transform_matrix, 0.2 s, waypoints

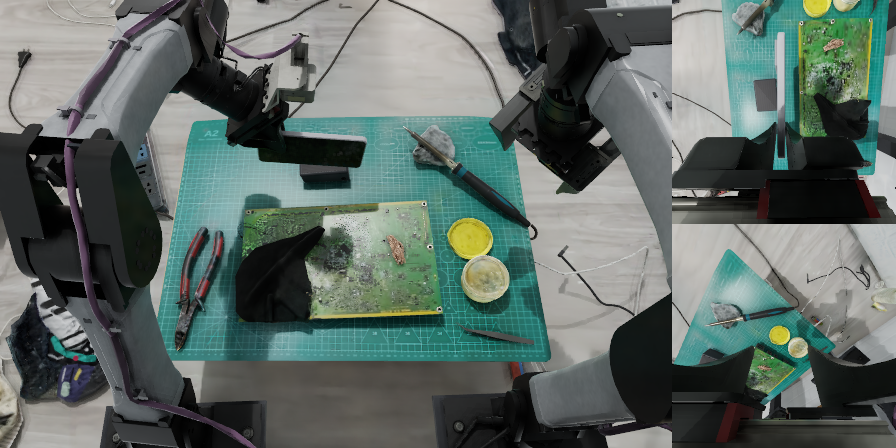R 312 -254 189, 24 -34 -91, -79 -62 2, 86. L 391 90 144, -3 -69 -73, -100 5 0, 13. Camera -15 9 721, 42 1 -91, -3 -100 -2
right matrix: 0.567 -0.787 0.245 0.312 -0.711 -0.617 -0.337 -0.254 0.416 0.017 -0.909 0.189; gripper: 0.086
left matrix: -0.037 -0.999 -0.032 0.391 -0.726 0.049 -0.686 0.090 0.687 -0.002 -0.727 0.144; gripper: 0.013

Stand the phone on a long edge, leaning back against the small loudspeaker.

right matrix: 0.565 -0.788 0.245 0.312 -0.712 -0.615 -0.338 -0.254 0.417 0.016 -0.909 0.189; gripper: 0.087
left matrix: 0.091 -0.986 -0.142 0.399 -0.663 0.046 -0.747 0.093 0.743 0.162 -0.649 0.121; gripper: 0.000
